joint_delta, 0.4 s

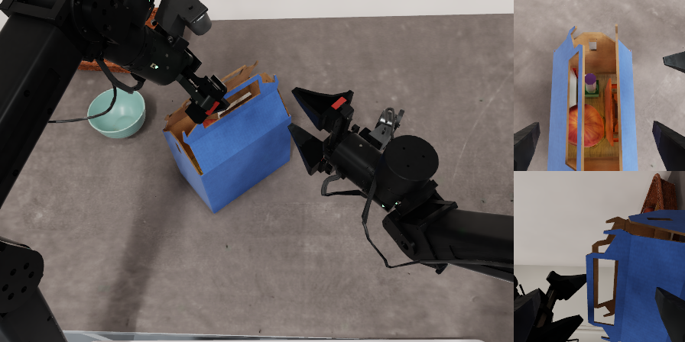R joints 32 92 37 59 -13 90, 373 -32 231, 71 70 6, 5 3 -100, 87. L joints -21 108 121 -73 16 28, 402 103 265, 32 -43 -85, -79 -61 1, 88. Camera -1 1 710, 50 5 -87, 0 -100 -5

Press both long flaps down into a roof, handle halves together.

R347611666420174506501 L493490354638488491486
